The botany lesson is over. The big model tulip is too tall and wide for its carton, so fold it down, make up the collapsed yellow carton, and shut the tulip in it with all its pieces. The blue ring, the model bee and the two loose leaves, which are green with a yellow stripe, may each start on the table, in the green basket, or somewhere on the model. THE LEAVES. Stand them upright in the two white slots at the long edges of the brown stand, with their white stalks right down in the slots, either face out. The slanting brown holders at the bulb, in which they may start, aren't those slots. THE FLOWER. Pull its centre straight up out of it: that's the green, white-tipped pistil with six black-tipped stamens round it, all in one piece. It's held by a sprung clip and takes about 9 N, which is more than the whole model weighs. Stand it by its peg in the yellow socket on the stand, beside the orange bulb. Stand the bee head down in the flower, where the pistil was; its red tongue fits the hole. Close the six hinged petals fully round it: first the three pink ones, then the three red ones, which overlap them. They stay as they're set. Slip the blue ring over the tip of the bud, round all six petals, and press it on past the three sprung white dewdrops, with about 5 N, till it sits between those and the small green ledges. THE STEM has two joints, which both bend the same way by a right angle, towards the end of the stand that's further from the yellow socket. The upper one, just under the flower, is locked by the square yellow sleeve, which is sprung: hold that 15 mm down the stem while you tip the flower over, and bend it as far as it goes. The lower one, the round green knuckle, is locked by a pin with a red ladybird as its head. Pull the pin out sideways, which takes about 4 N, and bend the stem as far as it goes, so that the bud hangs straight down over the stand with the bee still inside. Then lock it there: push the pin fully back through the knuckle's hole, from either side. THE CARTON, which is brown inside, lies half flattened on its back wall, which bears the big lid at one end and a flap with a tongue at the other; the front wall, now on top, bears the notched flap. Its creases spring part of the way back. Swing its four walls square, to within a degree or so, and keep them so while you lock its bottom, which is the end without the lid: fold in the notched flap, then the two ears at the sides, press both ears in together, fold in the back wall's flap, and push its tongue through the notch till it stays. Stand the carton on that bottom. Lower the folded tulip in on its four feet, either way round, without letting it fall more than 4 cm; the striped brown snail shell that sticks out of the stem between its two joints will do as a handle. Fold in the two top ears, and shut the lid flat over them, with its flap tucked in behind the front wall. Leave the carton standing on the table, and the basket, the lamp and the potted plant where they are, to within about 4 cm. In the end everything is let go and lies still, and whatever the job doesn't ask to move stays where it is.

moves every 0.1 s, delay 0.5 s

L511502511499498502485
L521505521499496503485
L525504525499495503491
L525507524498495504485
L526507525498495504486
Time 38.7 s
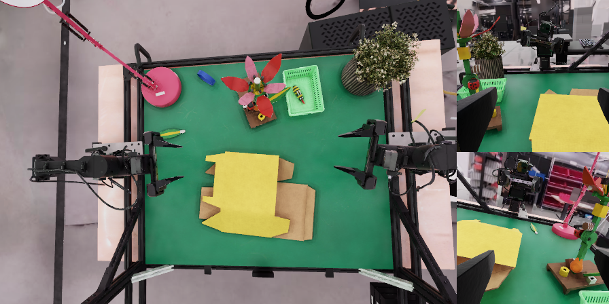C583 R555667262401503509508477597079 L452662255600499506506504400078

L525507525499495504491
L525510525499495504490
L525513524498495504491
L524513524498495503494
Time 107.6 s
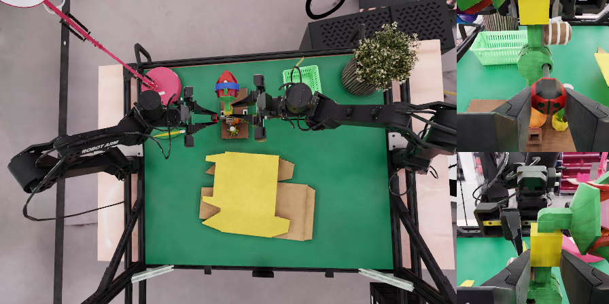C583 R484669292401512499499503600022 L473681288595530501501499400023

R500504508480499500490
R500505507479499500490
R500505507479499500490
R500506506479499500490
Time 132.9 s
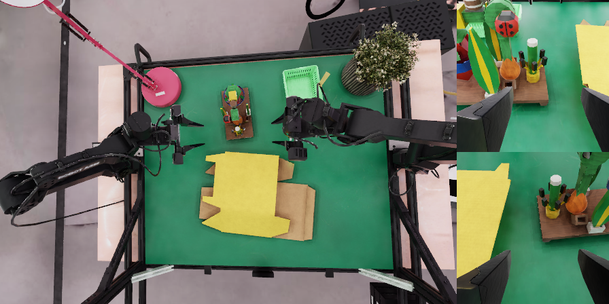C583 R517686274422562497500506600053 L461685273591541504504500400053

R516520474497503508500 L494496466500502502500
R516520475497503508500 L494495466500502501506
R517521475497504508500 L494495465500502501506
R516519476498505509500 L494496466500501501500
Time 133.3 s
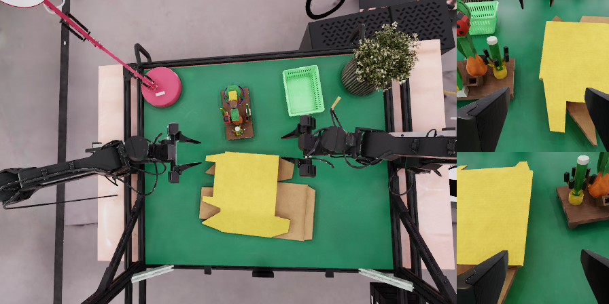C583 R523692263415552499504510599057 L459684258590544501500501400060

R510511485499502505500 L494495465500502501506
R504504496 L494497465500502502505
R501502501 L494496468499502502500
L496498480
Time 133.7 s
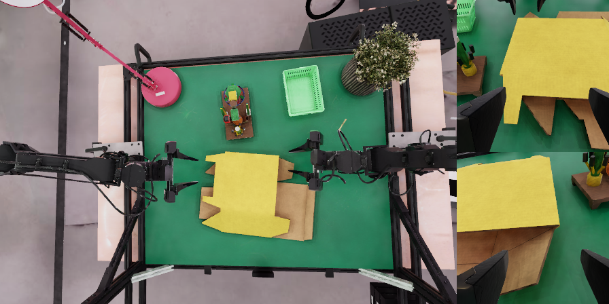C583 R531701252409540502508514599057 L457682242589545498497502400067

L497498484500501501506
L498498484500501501506
L498497483
L498498487
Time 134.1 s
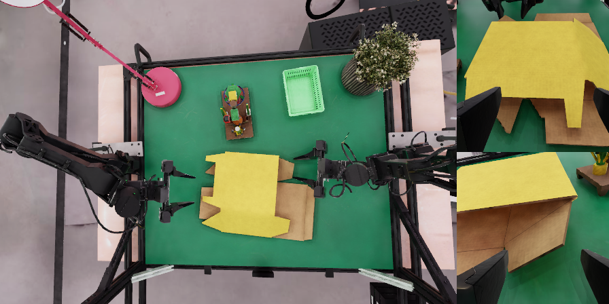C583 R532703249407538503509515598057 L455681231588548496494502400072

L498499490
L499499492
L499499493500501501500
L499498494
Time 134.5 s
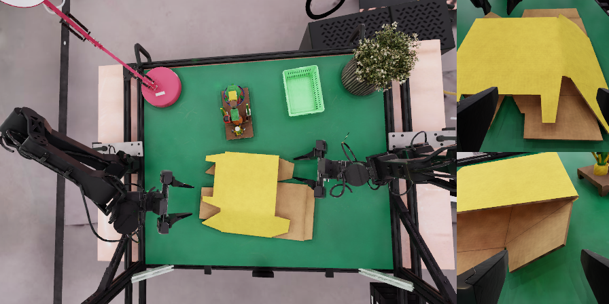C583 R532703249407538503509515598057 L454680224587549495493502400077

L499499495
L499500495
L500499495
L500499496
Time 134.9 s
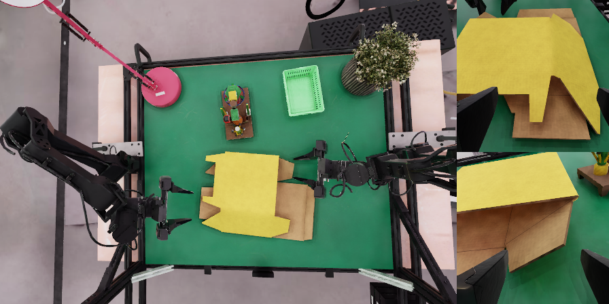C583 R532703249407538503509515598057 L453680220587549494492503400077

L500499498
hold
hold
hold
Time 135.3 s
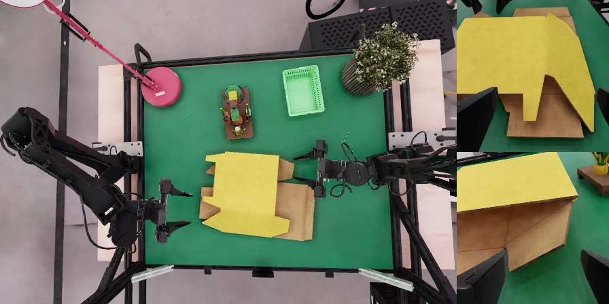C583 R532703249407538503509515598057 L453680218587550494492503400077

hold
R487502500
R475504501500500502500
R468505501
R469505501499500503500
R475504501499500502483
R480501499500500502483
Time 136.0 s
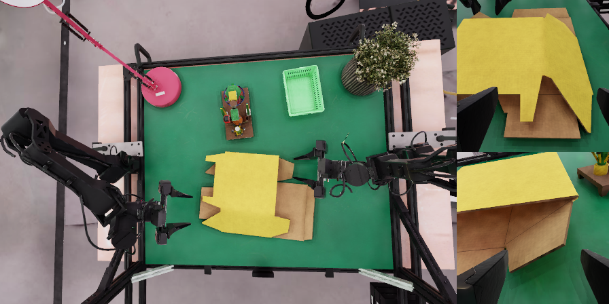C583 R531703250407538503509515598057 L453680218587550494492503400077

R489496495500500501471
R496492493500500500480
R500491491500500499479
R499490490500500500488
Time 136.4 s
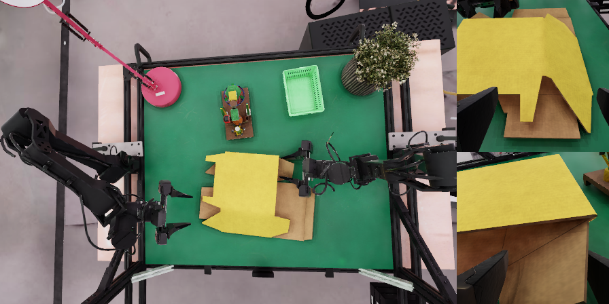C583 R518705250406534503509516598047 L453680218587550494492502400077

R499491489502500500488
R498492489504500500491
R498493488506501499490
R499494487507501499492
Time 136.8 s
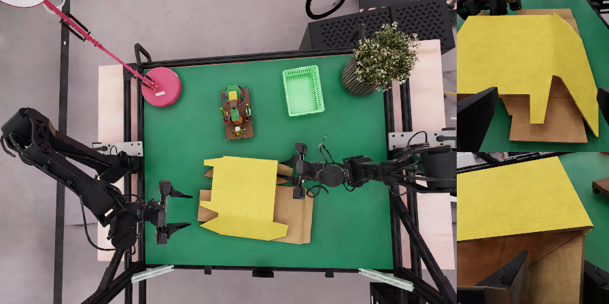C583 R516702247406534502508516598020 L453680218587550494492502400077

R499497492505500499495
R500499495505500499490
R499498493505500500491
R499499492505500500492
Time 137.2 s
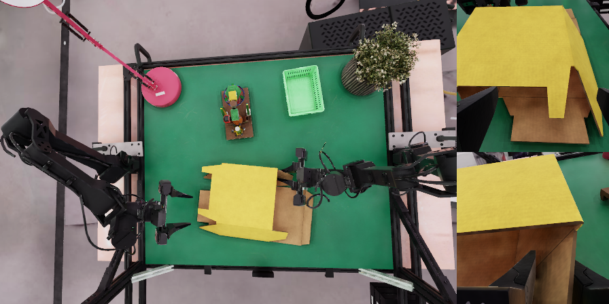C583 R516699243406534504509512599012 L453680218587550494492503400077

R500500495504500499492
R500500498502500499493
R501500499
R501499500
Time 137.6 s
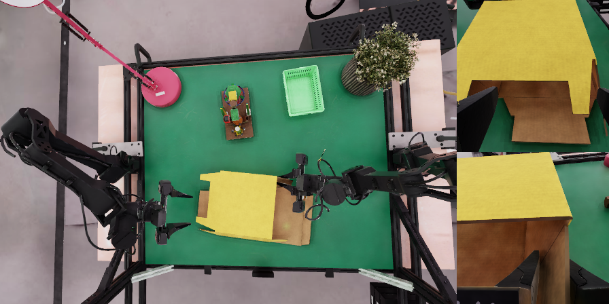C583 R516698239406534507509504600008 L453680218587550494492503400077

R500496500
R500496500
R500498500
hold
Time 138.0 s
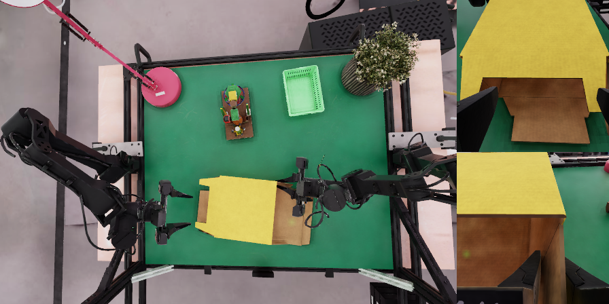C583 R516697238406534508509501600006 L453680218587550494492503400077

hold
hold
hold
hold
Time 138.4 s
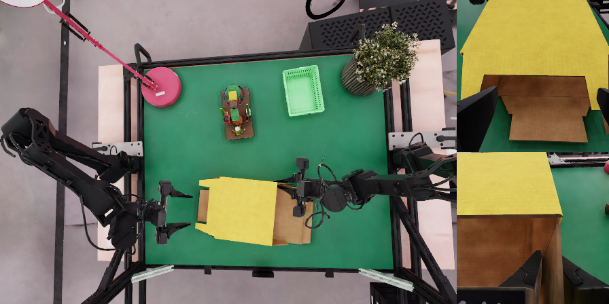C583 R516696238406534508508500600005 L453680218587550494492503400077

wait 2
R500500498504501499495
R499499496507501499495
R500500495509500499495
R499499496509500499495
R499500496509501499496
R500500496509501499496
R500500497505500500496
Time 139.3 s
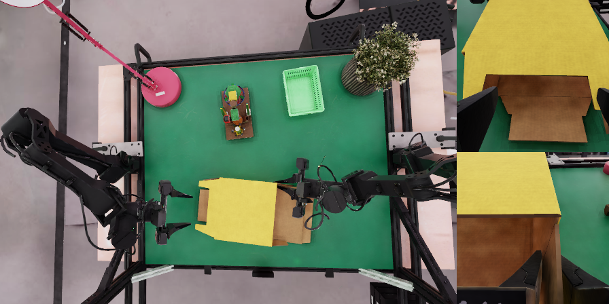C583 R516696237407535510509494599005 L453680218587550494492503400077

hold
hold
R501501500495500500496
R500501500490500501496
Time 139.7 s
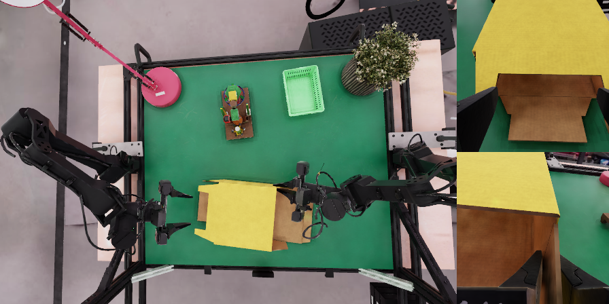C583 R515695235407534514509483598005 L453680218587550494492503400077

R500500500488500501496
R500500499488499501497
R501500500493500501498
hold
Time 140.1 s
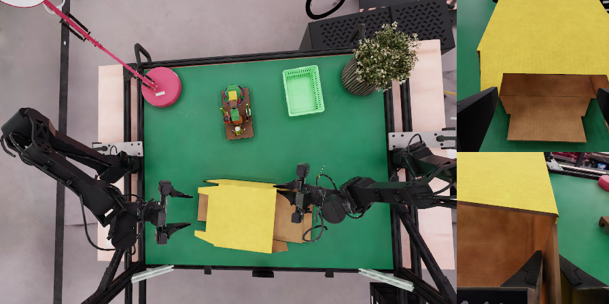C583 R515695235407534514509485598004 L453680218587550494492503400077

hold
hold
hold
L514503496
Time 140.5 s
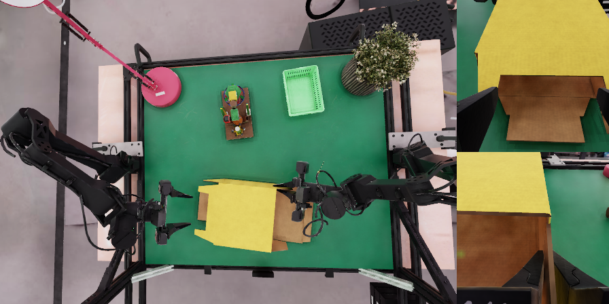C583 R515696235407535509509499600002 L453680218587550494492503400077

L528508493500501501500
L530508492
L523513494
L519518495499501499500
L516520497499501497500
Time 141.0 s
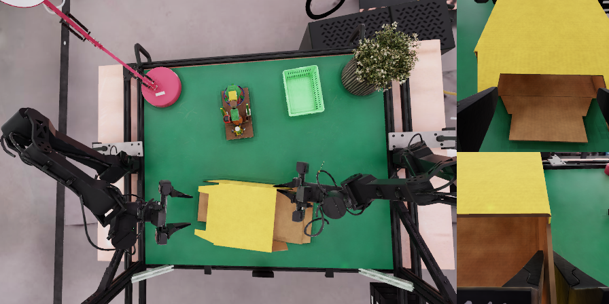C583 R515695235407534509509499600002 L455681218587550495493503400077

L514518498499500495500
L515513499500500494500
L518510499500500494500
L498505505500500500500
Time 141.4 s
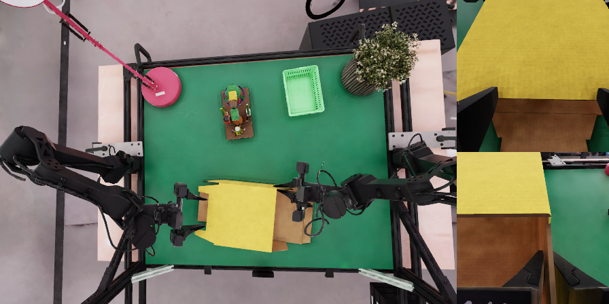C583 R515695235407534509509499600002 L465686216586550493491501400077

L476503512501500507500
L475503512501500508500
L481507517502500508500
L486506519501500507500
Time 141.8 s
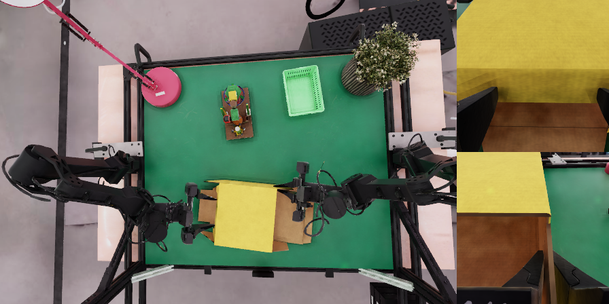C583 R516696235407535509509498600002 L472692215590543492491502400077

L486510521501500508500
L492505512500500505500
L495505510500500504500
L496505510501500503500
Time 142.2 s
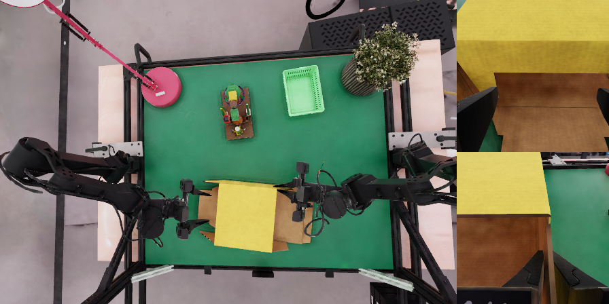C583 R515696235407534509509499600002 L464692219586550493491501400077

L496506512501500503500
L497505510500500503500
L498504508
L498503506500500502500
